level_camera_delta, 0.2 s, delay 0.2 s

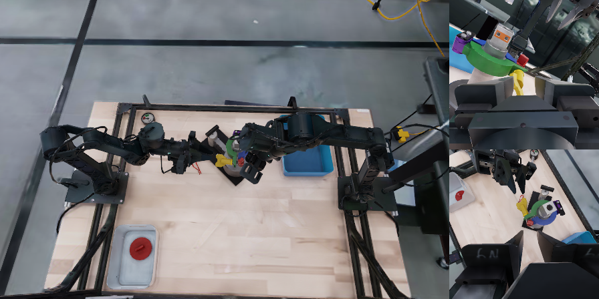R 84 749 326, -36 91 21, 48 -1 88, 22. L -46 832 368, 99 2 -16, -13 -50 -85, 25. Camera 1031, 1 91 42, 100 -1 0

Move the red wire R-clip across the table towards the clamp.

R500500500500500500499 L498478500499501500501
